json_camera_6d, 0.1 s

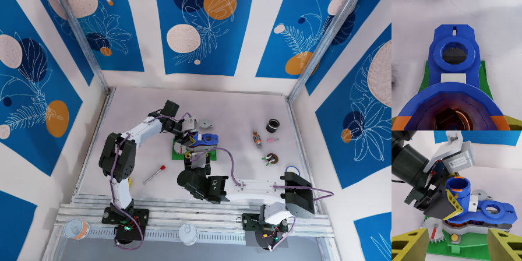R -1 99 854, -11 -67 73, 99 -8 7, 47. L -13 28 998, 75 36 56, 0 84 -54, 50. Camera 991, 3 -55 -84
{"right": {"position": [-0.001, 0.099, 0.854], "rotation": [-0.007, -0.734, -0.679, 0.994, -0.077, 0.073], "gripper": 0.047}, "left": {"position": [-0.013, 0.028, 0.998], "rotation": [0.662, -0.406, -0.631, 0.000, 0.841, -0.541], "gripper": 0.050}}

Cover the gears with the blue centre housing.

{"right": {"position": [-0.001, 0.099, 0.854], "rotation": [-0.006, -0.735, -0.678, 0.994, -0.076, 0.074], "gripper": 0.047}, "left": {"position": [-0.013, 0.032, 1.004], "rotation": [0.663, -0.403, -0.631, -0.003, 0.842, -0.540], "gripper": 0.036}}
